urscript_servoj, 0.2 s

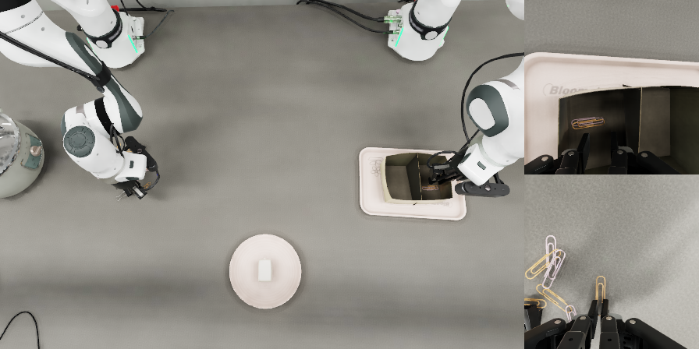R joints 4 27 8 -130 -10 157 -113, 516 -389 13, 1 0 -100, 71 71 1, 9. L joints -9 16 9 -134 -29 148 24, 514 496 76, 2 -21 -98, 0 -98 21, 27. Camera 835 42 1035, -34 -4 -94, -1 100 -4
servoj([0.0766, 0.4715, 0.1377, -2.2701, -0.1720, 2.7333, -1.9695]) # right
rq_move(231) # right
servoj([-0.1579, 0.2857, 0.1523, -2.3410, -0.4990, 2.5826, 0.4187]) # left
rq_move(178) # left

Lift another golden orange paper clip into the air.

servoj([0.0510, 0.3857, 0.1652, -2.2944, -0.1409, 2.6636, -1.9968]) # right
rq_move(254) # right
servoj([-0.1716, 0.1703, 0.1846, -2.3442, -0.3887, 2.4687, 0.3171]) # left
rq_move(181) # left
